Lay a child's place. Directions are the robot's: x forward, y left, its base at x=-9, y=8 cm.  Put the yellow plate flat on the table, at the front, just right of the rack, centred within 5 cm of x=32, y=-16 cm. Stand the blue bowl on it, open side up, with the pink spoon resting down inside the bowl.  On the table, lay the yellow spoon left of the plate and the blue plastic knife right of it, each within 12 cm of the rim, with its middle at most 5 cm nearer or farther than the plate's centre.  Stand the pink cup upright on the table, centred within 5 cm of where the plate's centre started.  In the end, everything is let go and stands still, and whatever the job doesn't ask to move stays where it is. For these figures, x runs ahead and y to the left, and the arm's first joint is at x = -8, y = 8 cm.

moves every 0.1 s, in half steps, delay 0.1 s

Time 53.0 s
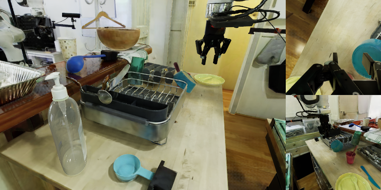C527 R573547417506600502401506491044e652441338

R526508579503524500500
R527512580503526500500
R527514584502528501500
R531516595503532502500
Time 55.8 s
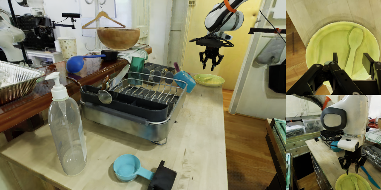C527 R603575486501600500431501572044e631455382

R501524537499516502500
R502520533499514502500
R501516530500510503500
R502514526500510503500
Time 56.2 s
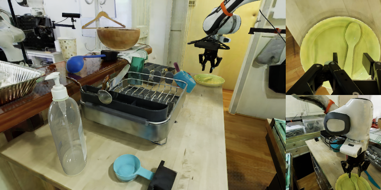C527 R604579489501600500435501576044e629458386

R500514524500510503500
R501516523500510503500
R500512522499508502500
R499508519499506502500
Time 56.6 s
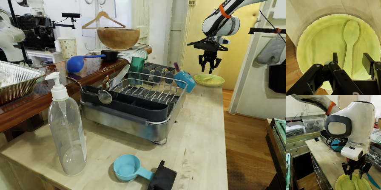C527 R604581491501600500438501578044e629459388

R499504516
R500500514
R499500512
R500498510
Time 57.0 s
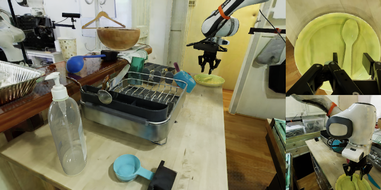C527 R604582492501600500438501578044e628460389

R500500510
R500500510
R500500510
R500500510
R499498509
R500500507
R499500504
hold
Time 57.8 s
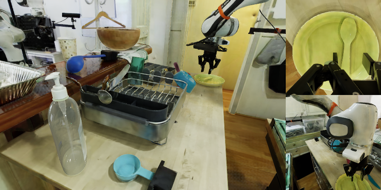C527 R604582493500600500439500579044e628461389

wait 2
R502504501
R503510502
R505516503
R505518503
R504516505
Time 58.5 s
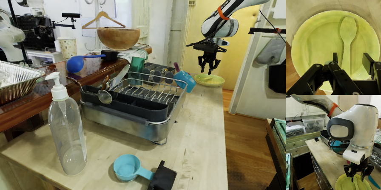C527 R604583493500600499440500580044e628462390

R503516507
R503516507
R501518508
R503520509
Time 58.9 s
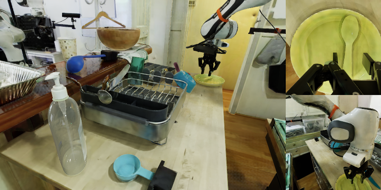C527 R605586493500600498440501580044e628463392

R503520509
R502520511
R502520511
R502520511
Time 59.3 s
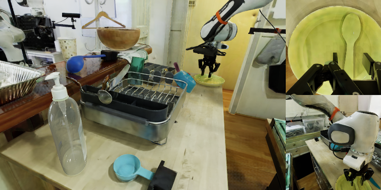C527 R606589494501600498441502581044e627464393

R502520511
R500518510
R499520509
R497520508503496502500
